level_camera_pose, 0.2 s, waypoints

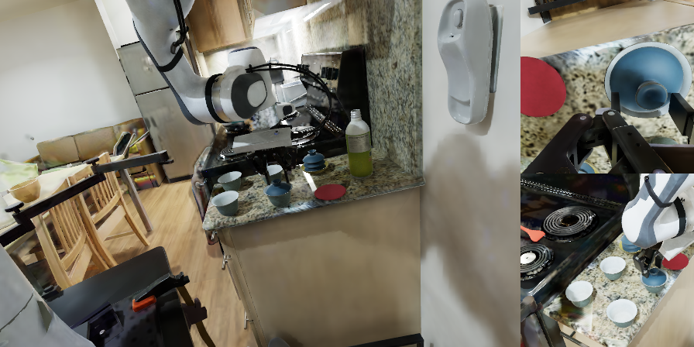R -24 322 697, 2 99 12, -98 -1 20, 50. Camera 393, -9 38 92, 97 23 0
R494581424502599512402499520050

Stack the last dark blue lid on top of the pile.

R492580422502599511402500520050
